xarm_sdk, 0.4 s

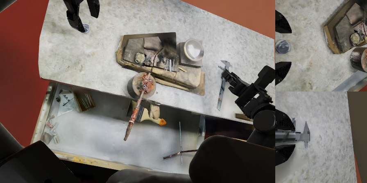R 462 -442 18, 70 -13 -70, -19 -98 0, 31. L 474 198 61, -20 -42 -88, -90 44 0, 64. Camera 112 236 722, 23 -34 -91, 13 -92 37
right.set_servo_cartesian([462.5, -442.3, 18.3, -179.9, -45.5, -10.7])
right.set_gripper_position(252)
left.set_servo_cartesian([473.9, 197.7, 60.6, -179.9, -28.0, -116.0])
left.set_gripper_position(513)

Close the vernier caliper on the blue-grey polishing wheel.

right.set_servo_cartesian([462.4, -443.0, 22.3, -180.1, -45.8, -10.7])
right.set_gripper_position(0)
left.set_servo_cartesian([473.9, 197.8, 60.7, -179.9, -28.0, -115.9])
